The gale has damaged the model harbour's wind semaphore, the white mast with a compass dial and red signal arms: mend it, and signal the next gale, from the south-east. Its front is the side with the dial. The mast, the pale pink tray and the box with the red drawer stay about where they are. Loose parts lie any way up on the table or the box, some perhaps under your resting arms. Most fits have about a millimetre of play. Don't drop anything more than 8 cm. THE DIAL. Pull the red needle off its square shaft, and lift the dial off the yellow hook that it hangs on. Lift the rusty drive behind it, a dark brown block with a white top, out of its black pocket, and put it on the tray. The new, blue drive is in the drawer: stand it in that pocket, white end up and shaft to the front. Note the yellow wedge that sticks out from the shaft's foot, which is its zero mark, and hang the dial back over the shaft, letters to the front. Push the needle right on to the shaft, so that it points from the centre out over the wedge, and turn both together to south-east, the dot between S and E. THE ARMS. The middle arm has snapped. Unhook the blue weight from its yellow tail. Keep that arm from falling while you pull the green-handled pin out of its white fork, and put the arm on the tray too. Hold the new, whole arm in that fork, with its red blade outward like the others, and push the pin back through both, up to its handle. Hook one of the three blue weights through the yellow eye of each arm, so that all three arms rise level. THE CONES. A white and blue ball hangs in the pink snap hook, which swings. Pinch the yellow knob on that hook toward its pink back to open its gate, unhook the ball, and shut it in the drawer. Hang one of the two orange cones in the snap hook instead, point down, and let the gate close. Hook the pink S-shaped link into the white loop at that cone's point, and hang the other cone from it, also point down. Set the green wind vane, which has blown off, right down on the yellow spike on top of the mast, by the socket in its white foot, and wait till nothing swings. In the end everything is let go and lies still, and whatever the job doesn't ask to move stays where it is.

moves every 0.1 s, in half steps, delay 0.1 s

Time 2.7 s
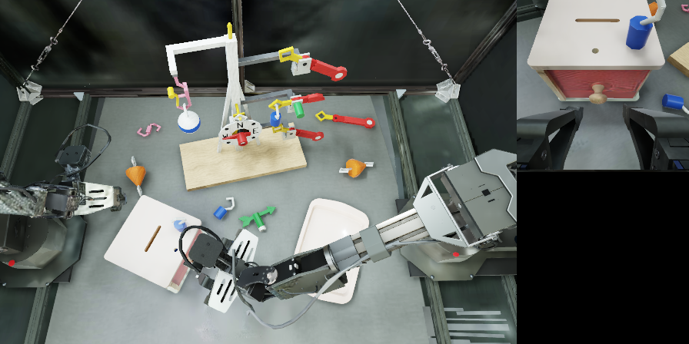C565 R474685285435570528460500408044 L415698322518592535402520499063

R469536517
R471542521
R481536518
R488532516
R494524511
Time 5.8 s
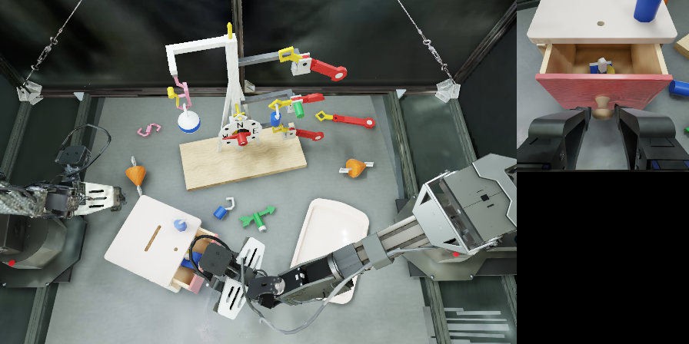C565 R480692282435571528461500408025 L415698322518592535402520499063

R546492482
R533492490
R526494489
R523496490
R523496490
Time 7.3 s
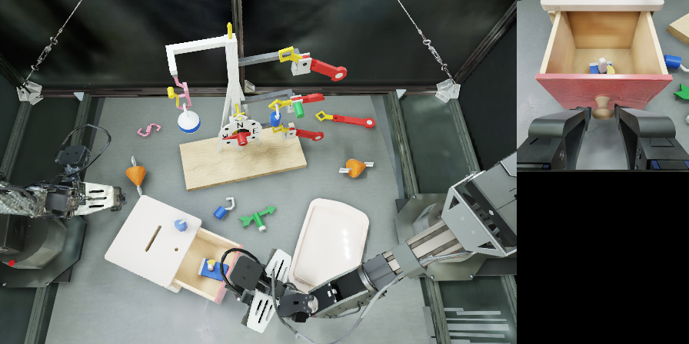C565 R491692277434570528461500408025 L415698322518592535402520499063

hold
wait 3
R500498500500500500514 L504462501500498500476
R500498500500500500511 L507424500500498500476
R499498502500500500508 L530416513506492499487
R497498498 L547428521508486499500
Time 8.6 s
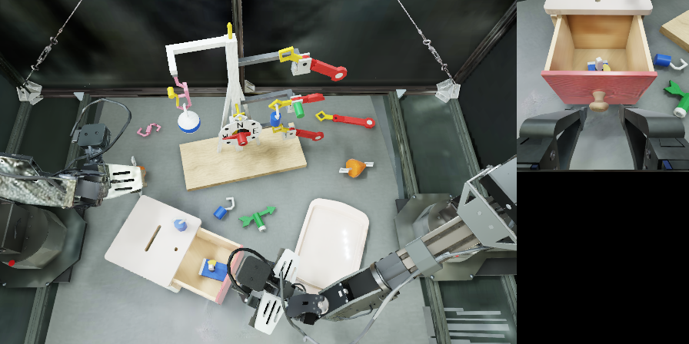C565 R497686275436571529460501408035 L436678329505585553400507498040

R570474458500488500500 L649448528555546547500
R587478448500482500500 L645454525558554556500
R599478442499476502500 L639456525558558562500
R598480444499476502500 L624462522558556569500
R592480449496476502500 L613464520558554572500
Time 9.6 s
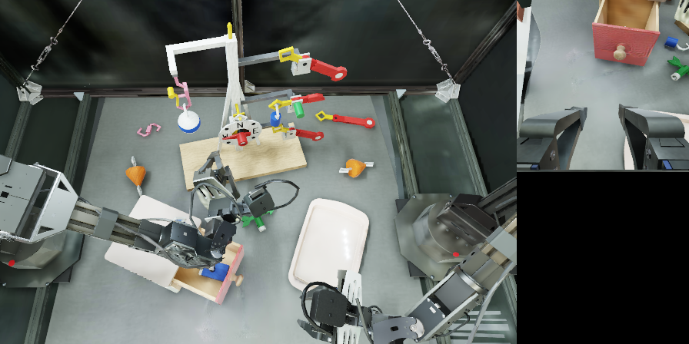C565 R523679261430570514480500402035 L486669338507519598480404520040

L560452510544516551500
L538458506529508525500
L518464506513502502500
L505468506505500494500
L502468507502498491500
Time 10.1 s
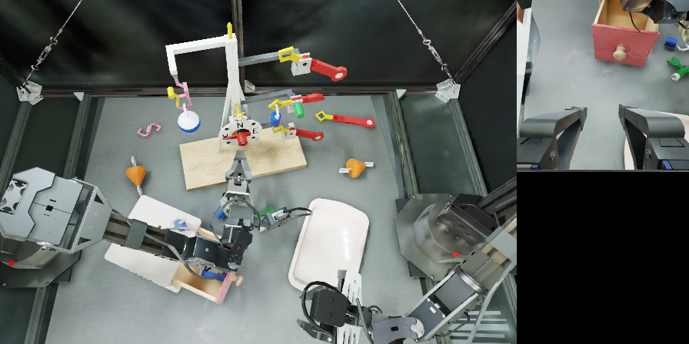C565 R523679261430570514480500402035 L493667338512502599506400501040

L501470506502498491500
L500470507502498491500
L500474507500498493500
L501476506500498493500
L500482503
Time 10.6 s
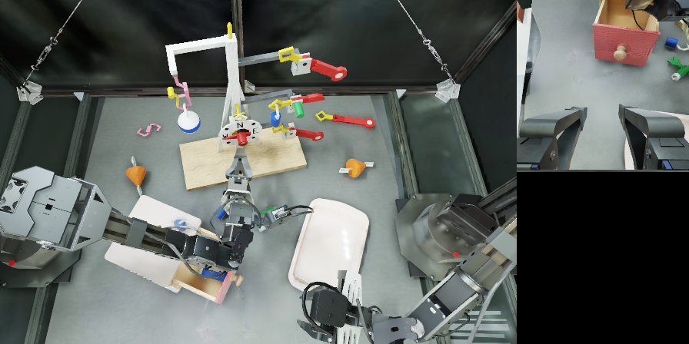C565 R523679261430570514480500402035 L494665339512501599504400501040

L500490500
L500496500
hold
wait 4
L499508524
L498514549
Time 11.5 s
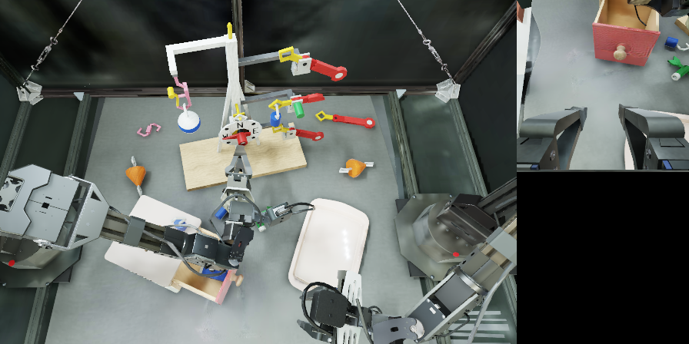C565 R523679261430570514480500402035 L494664340512501599502400500040

L497510553
L498506546
L500506523
L501504506
L500506500
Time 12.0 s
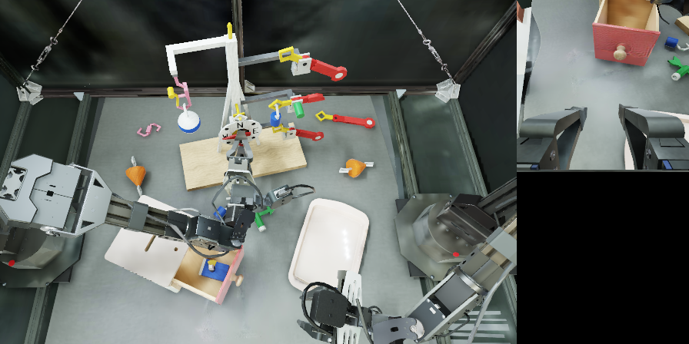C565 R523679261430570514480500402035 L494664348511501599501400500040

L500506500
L498506499
L498506499
L498506499500500503468
L498506499500500503468
L498504499499500502481
L498504499499500502489
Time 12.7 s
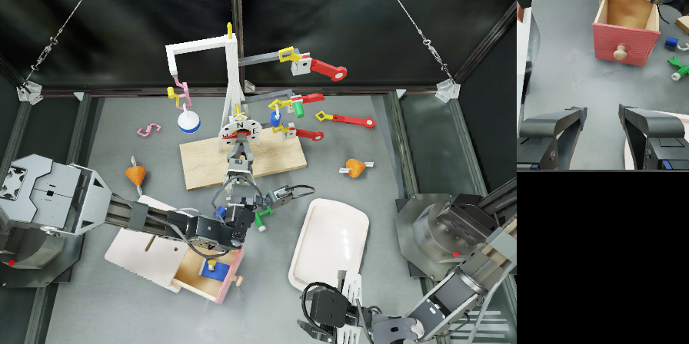C565 R523679261430570514480500402035 L494664348511501599502400500019

L498506499499500502489
L500502500500500500489
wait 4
L504498491
L509494482
L510494477
L512496474
L513498467
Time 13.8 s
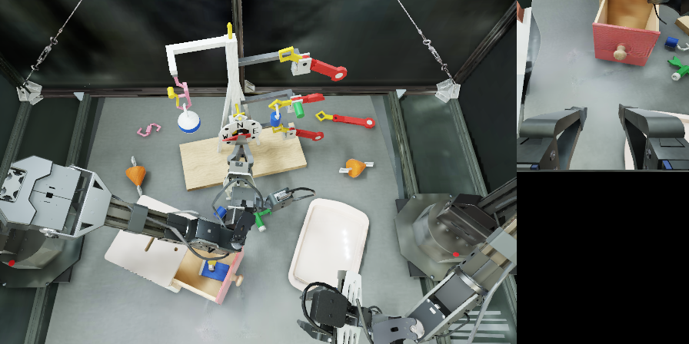C565 R523679261430570514480500402035 L494664346511501599503400501019

L514500458
L518496446494500495490
L520492437489502492490
L517506458474500485490
L511520478459498481490
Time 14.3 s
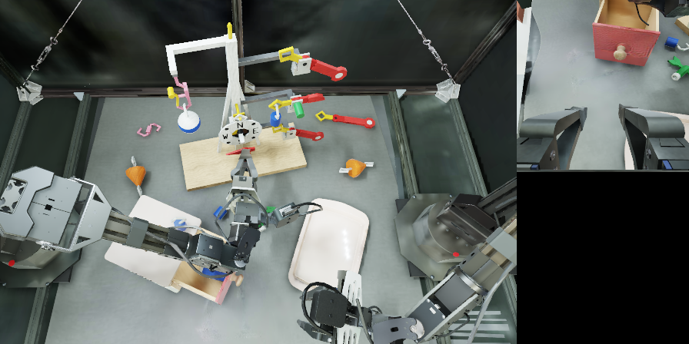C565 R523679261430570514480500402035 L497664336512508599499400508019

L510532493441496472490
L511532496430492467490
L512536494422488461490
L513540492419484458490
L511544488418478455490
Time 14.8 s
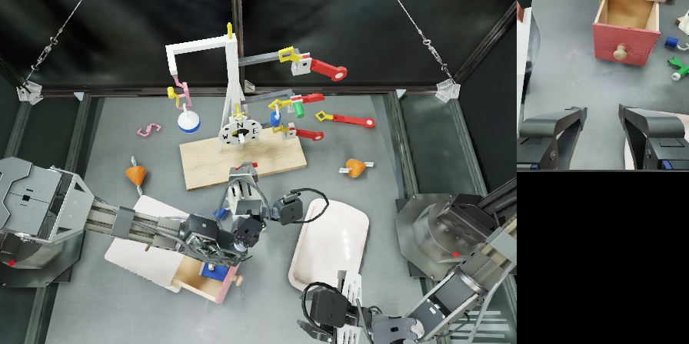C565 R523679261430570514480500402035 L498675333512555583478420556019

L511546483417474454490
L512544481418468455490
L512542481420464457490
L512534484431464462490
L511526486441466468490
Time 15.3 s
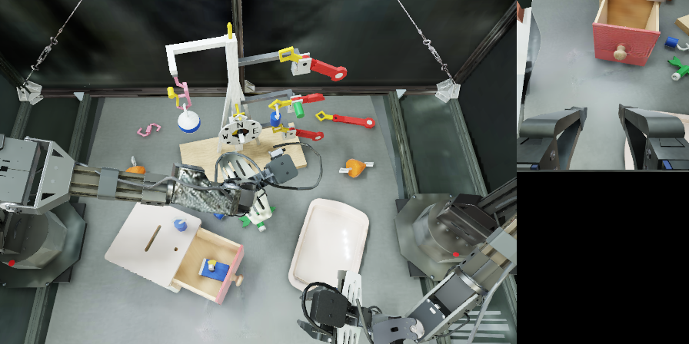C565 R523679261430570514480500402035 L499687330520589542444475579019

L508536486457472477490
L507548488467478485490
L505558494479488491490
L502570497490494497490
L500562500
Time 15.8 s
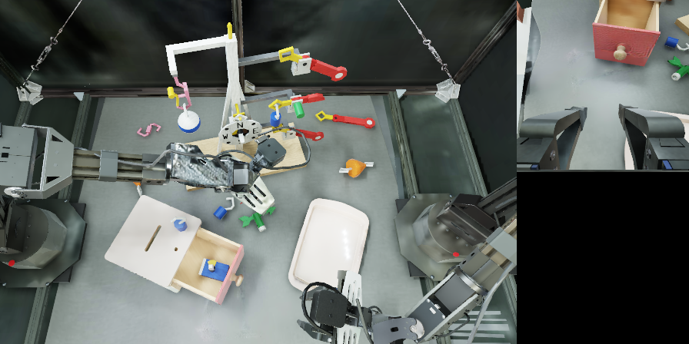C565 R523679261430570514480500402035 L500696327525594524431500573019

L503546502
L503528502
L502518501
L500512503
L500510503
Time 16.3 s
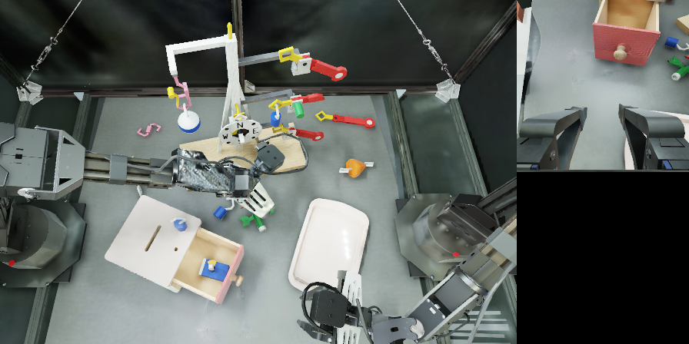C565 R523679261430570514480500402035 L500701327525594524431500572019

L500512503
L502510504
L500508503
hold
hold
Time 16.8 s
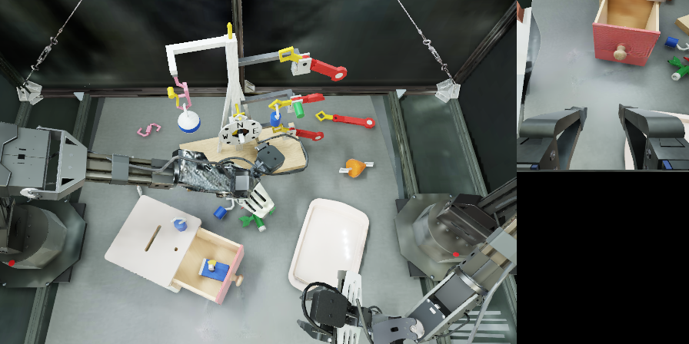C565 R523679261430570514480500402035 L500702327525594524431500572019

hold
hold
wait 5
L500500500500500500514
L500500500500500500512
L500500500500500500508
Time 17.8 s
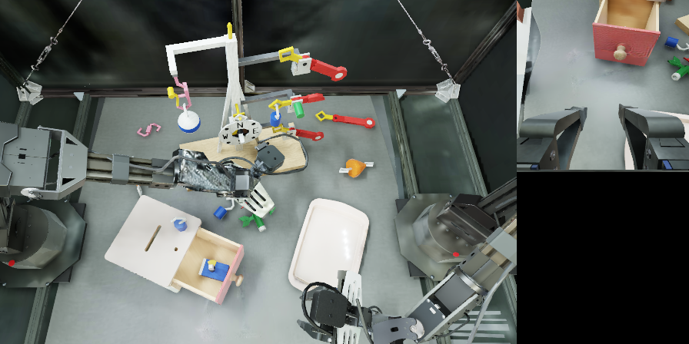C565 R523679261430570514480500402035 L500702328525594524431500572029

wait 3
L501490498500500497500
L505480496501502496500
L497458490
L491432486
L490420477496496492494
L492422471491492488494
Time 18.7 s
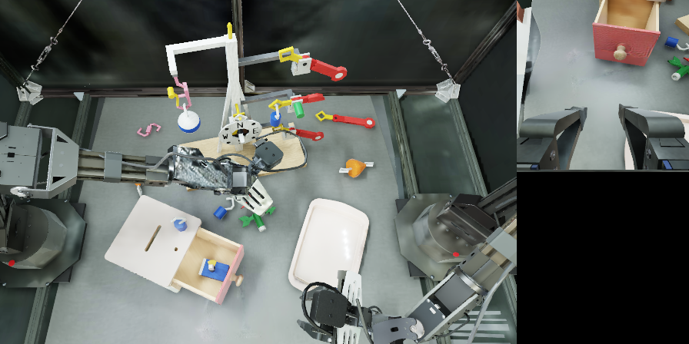C565 R523679261430570514480500402035 L499695327526594523430501572027

L502432461478476476500
L511440456465464466500
L520442447449448458500
L519442449438434456500
L516444459429424461500
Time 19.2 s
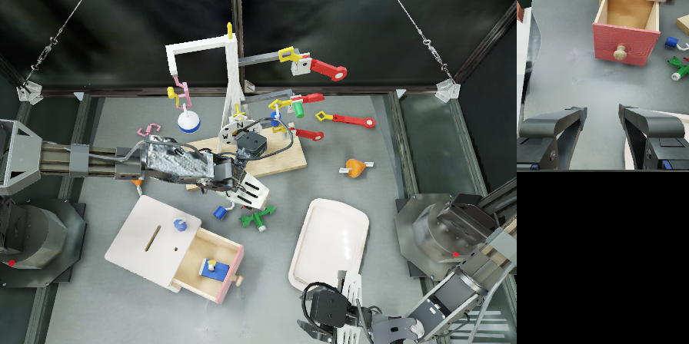C565 R523679261430570514480500402035 L501683317543590506416537540024

L515448467424422465500
L511454478419420471500
L508458486417418477500
L502462497413418482500
L499464502412420483500
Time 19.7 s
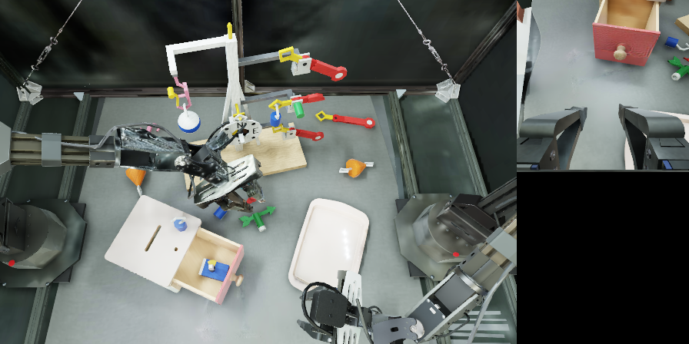C565 R523679261430570514480500402035 L503675312562577487426552458024

L493466510410424487500
L490468513408428488500
L479474521407434487500
L471480525407438484500
L455484536422450473500
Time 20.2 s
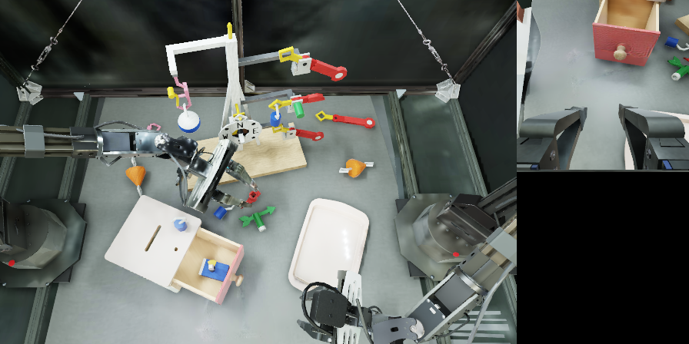C565 R523679261430570514480500402035 L499671316578558477468507406024

L445486546438460466500
L432488566460458454500
L423490582476454446500
L426482594494446445500
L432476602506442449500
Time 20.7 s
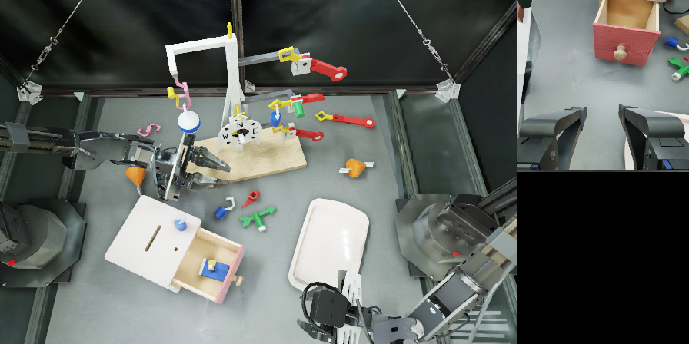C565 R523679261430570514480500402035 L484668330597522493495490401024

L452480599516446459500
L466482595521452469500
L481492561513468482500
L488500529502484491500
L495506506
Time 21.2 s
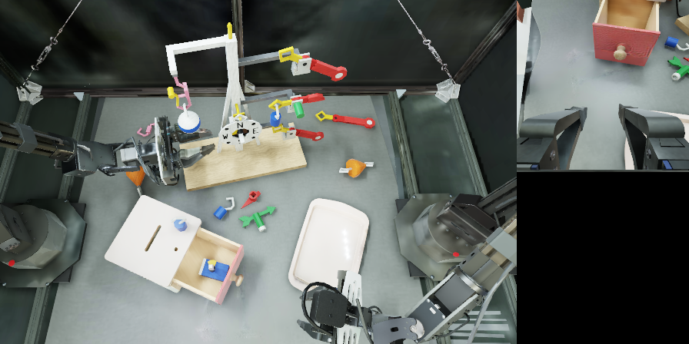C565 R523679261430570514480500402035 L478664347597500523523501403024

L497506500
L497506498
L497506498
L500504497
L500504497
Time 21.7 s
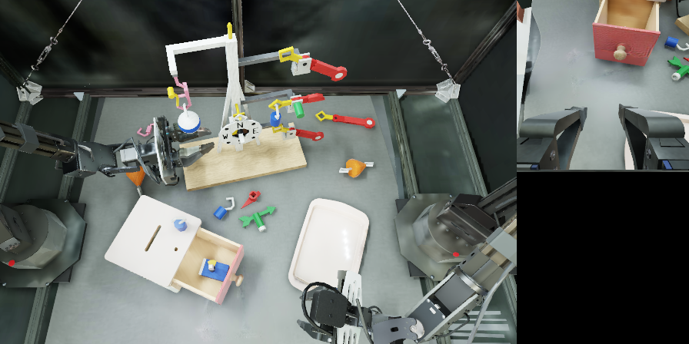C565 R523679261430570514480500402035 L478664347597500524524500403024

hold
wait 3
L526498505
L550494510501502498500
L551494509503502500500
L537498508
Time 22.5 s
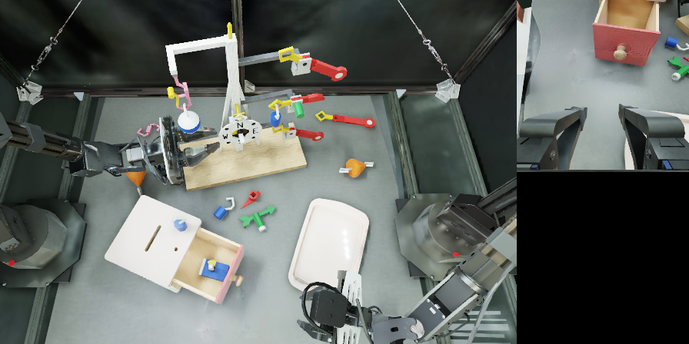C565 R523679261430570514480500402035 L483665348597500523523500403024

L521496509
L512494507
L506492505
L506492502
L506492502
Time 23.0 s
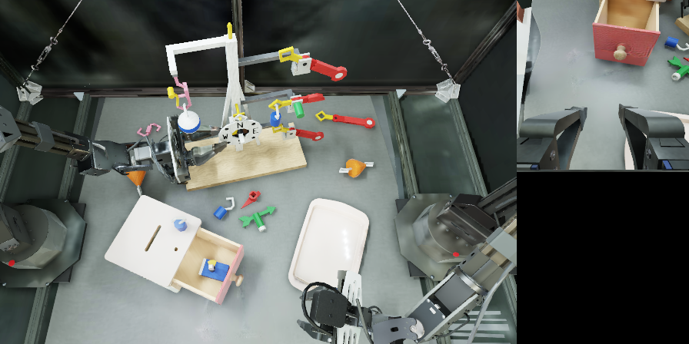C565 R523679261430570514480500402035 L485666349597500523523500403024

L506492502
L504494501500500500475
L504496501500500500475
L503494500500500500489
L501496498
L502494501
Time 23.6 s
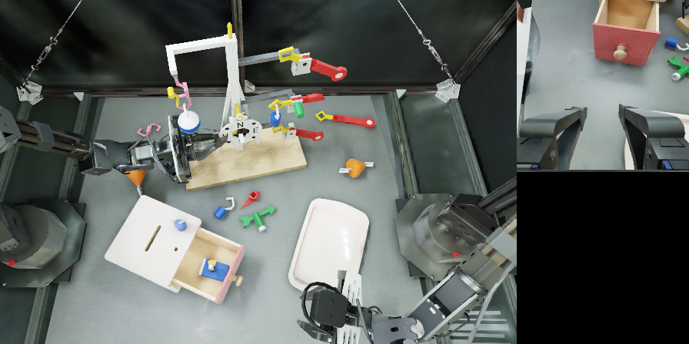C565 R523679261430570514480500402035 L486665349597501523523500403003

L500496500
L500496500
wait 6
L500486500500500497497
L498472499
L500474497
L501480498
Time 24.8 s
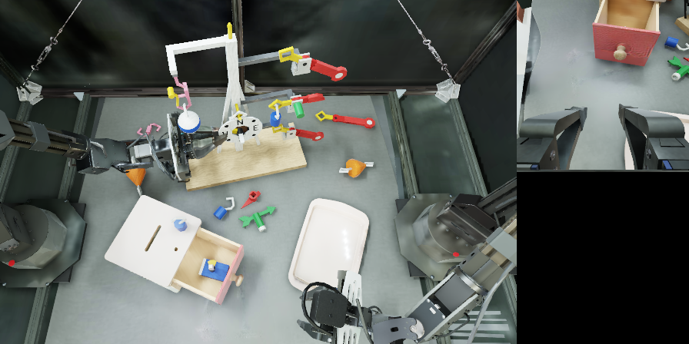C565 R523679261430570514480500402035 L485663349597501523523500403003

L498486499
L495492496501500498497
L498490493
L498488489
L500488487
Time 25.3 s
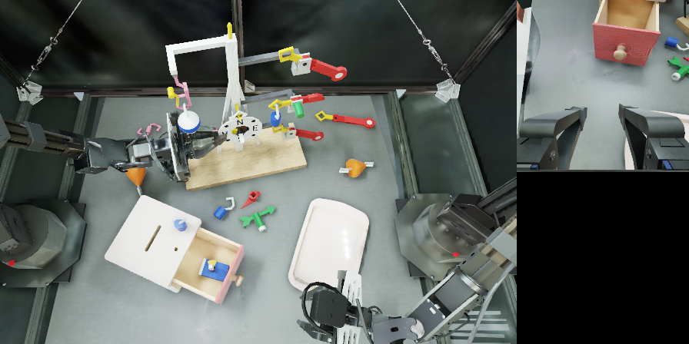C565 R523679261430570514480500402035 L485663349597502524524499403003

L502486484
L501488486
L502488484
L502488481
L503488480
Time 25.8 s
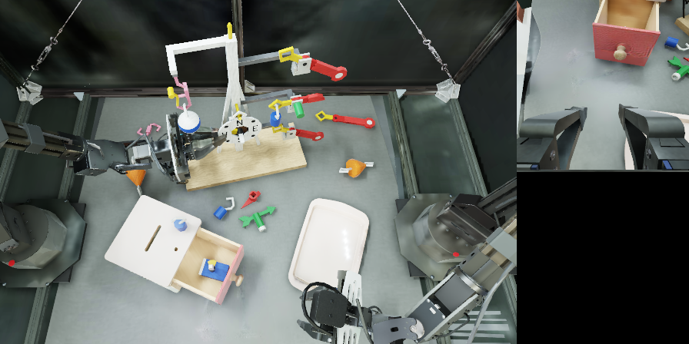C565 R523679261430570514480500402035 L485663348597502525525498403003

L504488478504504498497
L504488478504504498497
L505490476505504496497
L507490478505504496497
L507492478504504498497
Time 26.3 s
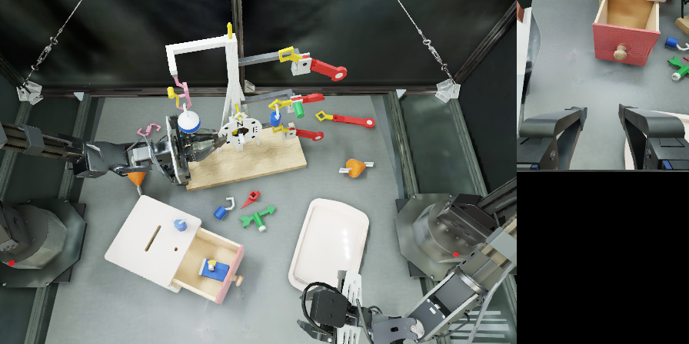C565 R523679261430570514480500402035 L485663347597502526526498403003

L508494476504504498497
L511494476504506498497
L510496477504506498497
L509496479504506498497
L504498488
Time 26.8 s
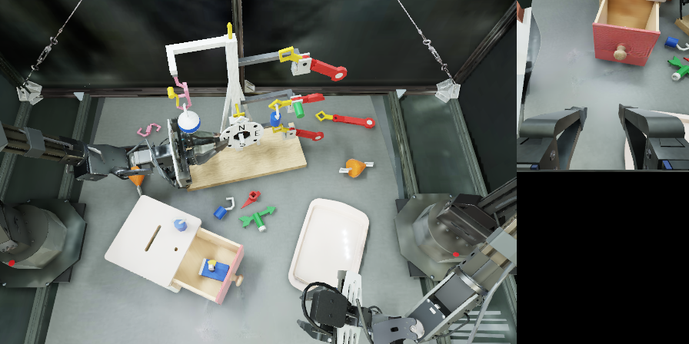C565 R523679261430570514480500402035 L487662344597501523523499403003

hold
hold
hold
hold
hold
